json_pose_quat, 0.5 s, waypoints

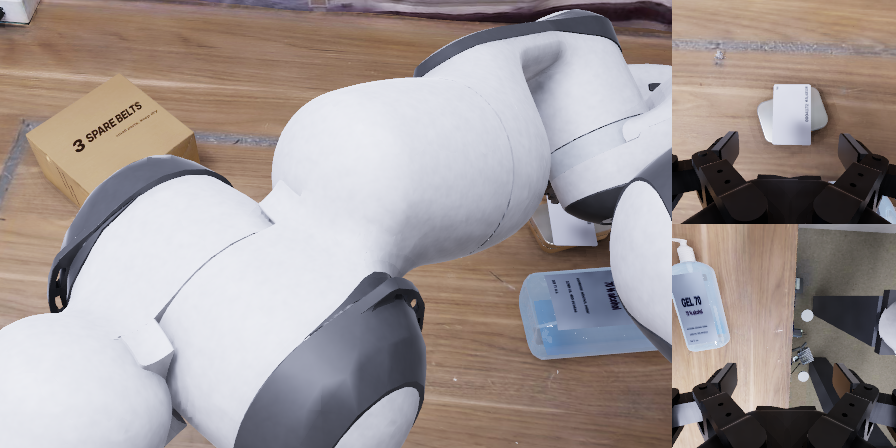R 327 -246 310, -3 0 -100, -100 -2 3, 85. L 618 -250 120, 38 7 -92, 7 -100 -5, 85. Camera 21 -5 889, 57 5 -82, 9 -100 0
{"right": {"position": [0.327, -0.246, 0.310], "rotation": [0.012, 0.714, -0.700, -0.009], "gripper": 0.085}, "left": {"position": [0.618, -0.250, 0.120], "rotation": [0.030, -0.980, -0.028, -0.193], "gripper": 0.085}}

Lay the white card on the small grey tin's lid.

{"left": {"position": [0.622, -0.252, 0.117], "rotation": [0.027, -0.979, -0.032, -0.198]}}
